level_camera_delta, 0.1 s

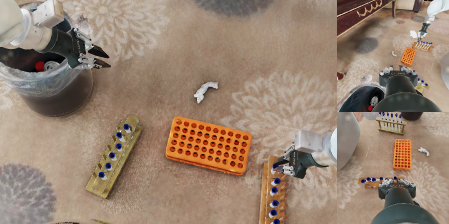R 288 1095 291, -34 94 6, 18 0 98, 14. L -150 890 501, 59 80 13, 21 1 -98, 25. Camera 1212, 0 92 38, 100 0 0

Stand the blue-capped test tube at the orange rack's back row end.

R500502499500500500486 L520505488500501498499
